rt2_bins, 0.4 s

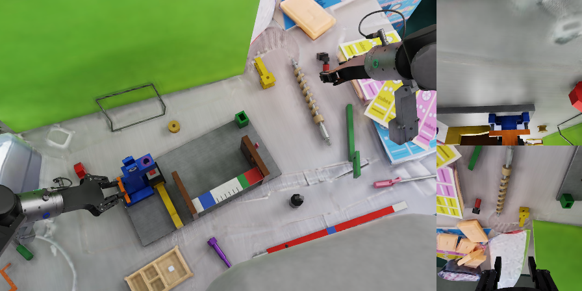R 422 -284 245, 50 8 -86, -16 99 0, 38. L 381 214 68, 11 -71 -69, 99 15 0, 23. Camera 117 64 928, 32 -11 -94, -32 -95 0

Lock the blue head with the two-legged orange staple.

0 128 128 128 128 128 128 116 128 127 121 128 128 128 255
